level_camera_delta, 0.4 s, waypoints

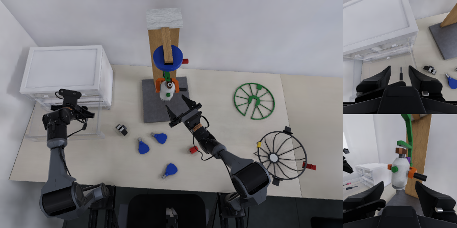R 34 832 387, -59 -4 81, 81 2 59, 80. L -382 849 363, -8 84 53, 97 18 -14, 43. Camera 1088, 2 93 37, 100 -2 0

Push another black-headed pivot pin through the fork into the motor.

R505509501498501497501 L477540460466495494498
